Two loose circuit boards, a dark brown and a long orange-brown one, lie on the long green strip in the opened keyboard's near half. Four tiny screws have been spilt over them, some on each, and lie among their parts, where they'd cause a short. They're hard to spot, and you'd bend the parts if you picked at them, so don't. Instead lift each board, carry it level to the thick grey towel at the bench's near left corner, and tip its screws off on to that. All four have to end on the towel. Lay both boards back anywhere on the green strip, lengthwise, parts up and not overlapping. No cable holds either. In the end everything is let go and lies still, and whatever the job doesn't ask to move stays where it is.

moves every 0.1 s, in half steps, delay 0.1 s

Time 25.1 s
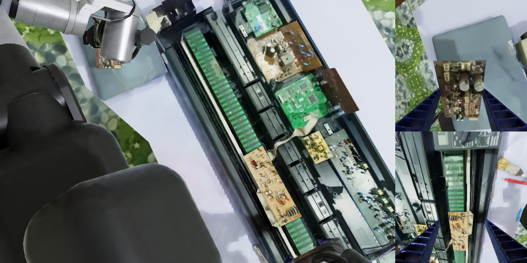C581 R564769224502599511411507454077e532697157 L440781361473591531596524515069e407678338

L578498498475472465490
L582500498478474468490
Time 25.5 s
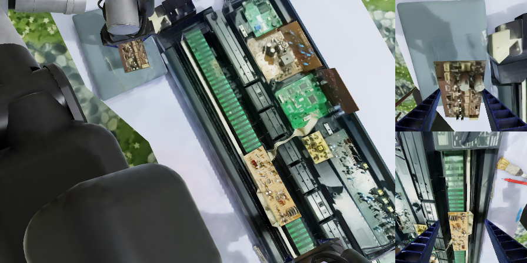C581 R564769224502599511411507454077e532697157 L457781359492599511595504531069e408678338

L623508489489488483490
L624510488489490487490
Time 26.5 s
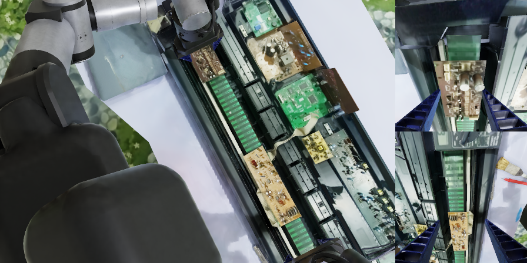C581 R564769224502599511411507454077e532697157 L504790354510599497589492545069e439697335

L505516498
L504510497
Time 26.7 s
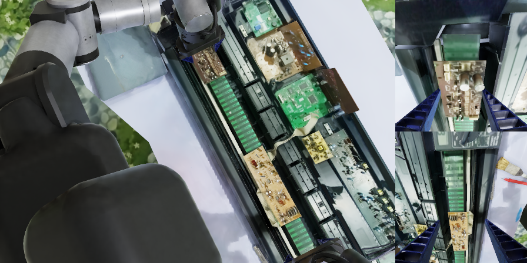C581 R564769224502599511411507454077e532697157 L504792354510599497589492545069e441698334

L504504497499500497514
L502504496498500499509
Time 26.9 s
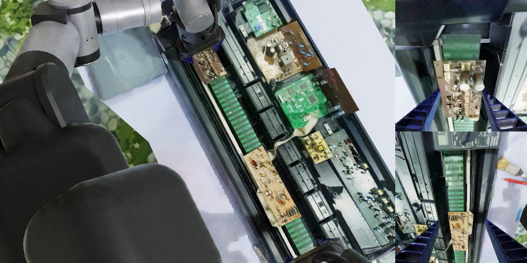C581 R564769224502599511411507454077e532697157 L505792354510599497589492545069e441698334

L500504496500500500508
L502500496
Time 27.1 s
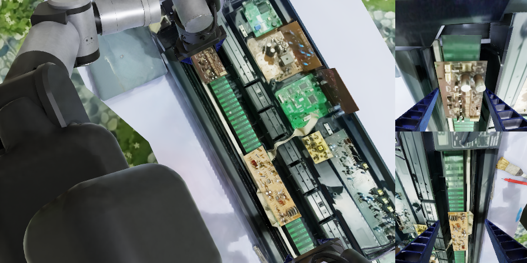C581 R564769224502599511411507454077e532697157 L505793354511599497589492545078e441698334

L503500495
L502502496
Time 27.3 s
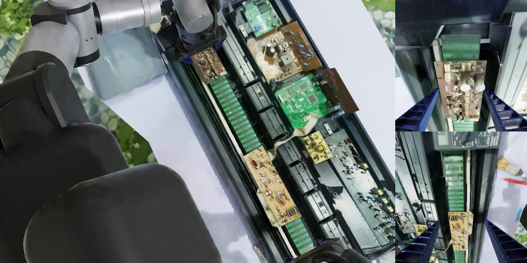C581 R564769224502599511411507454077e532697157 L505792354511599497589492545078e441698334

hold
hold
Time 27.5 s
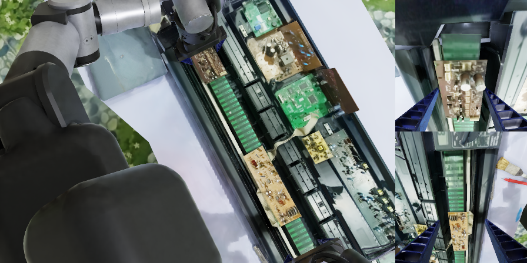C581 R564769224502599511411507454077e532697157 L505793354511599497589492545078e441698334

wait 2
L500494500
L497488501
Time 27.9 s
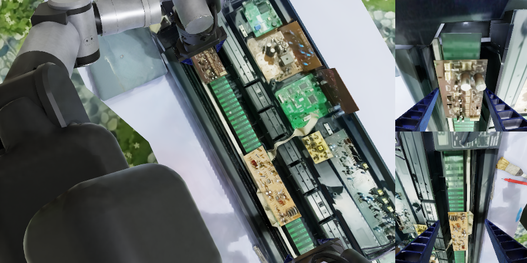C581 R564769224502599511411507454077e532697157 L505793354511599497589492545078e441698334

L500472496
L505458491
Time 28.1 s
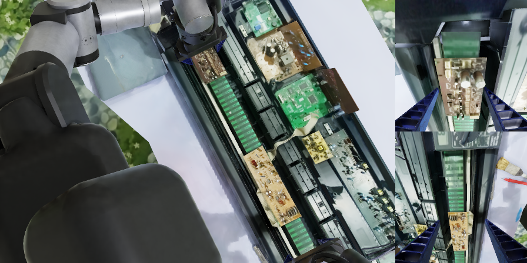C581 R564769224502599511411507454077e532697157 L505791353510599497589492545078e440698334

L517448473
L521446459
